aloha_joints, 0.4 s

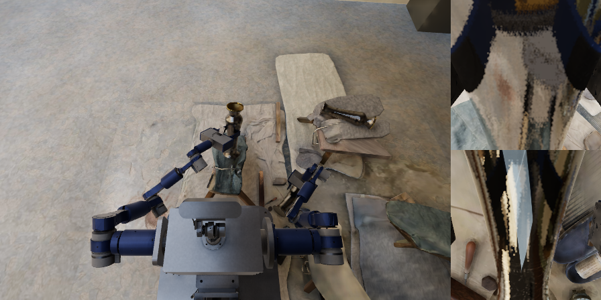R joints -77 88 129 -76 -6 94 4, 380 -463 89, -9 9 -99, -68 -74 0, 86. L joints -118 -103 144 -88 5 51 -33, 597 -66 463, 68 -61 -41, -60 -78 18, 77. Camera -120 -44 1502, 50 1 -87, 0 -100 -1
[-2.056, -1.802, 2.515, -1.530, 0.095, 0.895, -0.582, 0.89, -1.345, 1.537, 2.258, -1.320, -0.105, 1.640, 0.071, 0.99]

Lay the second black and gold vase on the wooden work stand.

[-2.056, -1.802, 2.515, -1.530, 0.095, 0.895, -0.582, 0.43, -1.344, 1.532, 2.258, -1.259, -0.102, 1.583, 0.077, 1.00]
